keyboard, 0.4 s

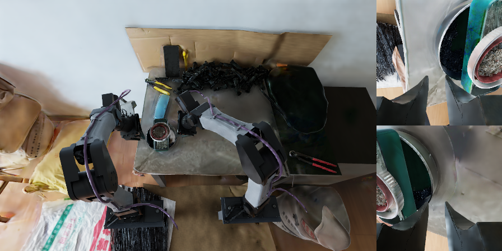R -39 792 353, -36 90 24, 93 37 2, 21. L -214 792 340, 33 91 26, 93 -36 6, 22. Camera 857, 0 89 45, 100 0 0

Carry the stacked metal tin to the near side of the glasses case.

R> d22 r37 s20 k2 l2 L> a18 r38 s21 k4 l1
